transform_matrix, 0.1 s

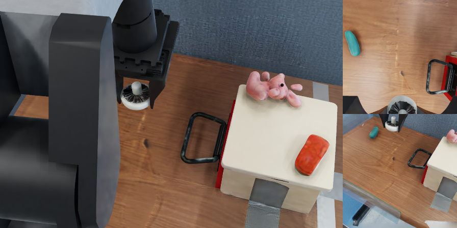R 342 40 137, 17 -1 -99, 3 -100 1, 43. Camera -11 -97 610, 58 14 -81, 23 -97 0
matrix: 0.985 0.030 0.172 0.342 0.032 -0.999 -0.005 0.040 0.171 0.011 -0.985 0.137; gripper: 0.043

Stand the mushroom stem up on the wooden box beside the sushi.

matrix: 0.985 -0.006 0.170 0.324 -0.005 -1.000 -0.003 -0.025 0.170 0.002 -0.985 0.146; gripper: 0.030
